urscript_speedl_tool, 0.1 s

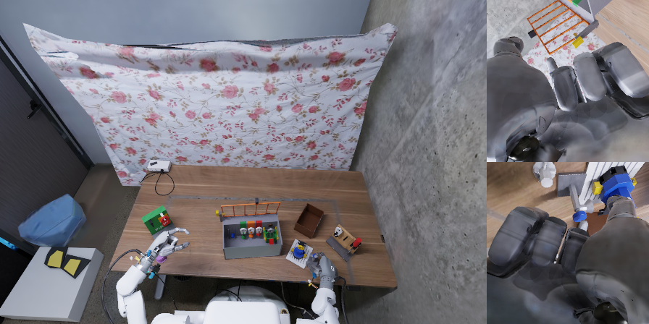R 315 1237 427, -28 86 43, -84 -1 -54, 40, tips -55 -136 235, -52 -186 235, -22 -137 133, -3 -139 130, 16 -145 125. L -259 1030 450, 97 25 7, -12 19 97, 40, tips -78 138 222, -77 188 222, -35 144 124, -15 144 123, 4 153 118. Camera 1332, -1 76 65, 100 2 0

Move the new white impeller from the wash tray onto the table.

speedl(in_tool([0.053, -0.020, -0.003, -0.11, 0.48, -0.38]), a=5) # right
rq_move(147) # right
set_thumb([0.000, 0.000, 0.000]) # right
set_index([0.000, 0.000, 0.000]) # right
set_middle([0.000, 0.000, 0.000]) # right
set_ring([0.000, 0.000, 0.000]) # right
set_little([0.000, 0.000, 0.000]) # right
speedl(in_tool([0.000, 0.000, 0.000, 0.00, 0.00, 0.00]), a=5) # left
rq_move(142) # left
set_thumb([0.000, 0.000, 0.000]) # left
set_index([0.000, 0.000, 0.000]) # left
set_middle([0.000, 0.000, 0.000]) # left
set_ring([0.000, 0.000, 0.000]) # left
set_little([0.000, 0.000, 0.000]) # left
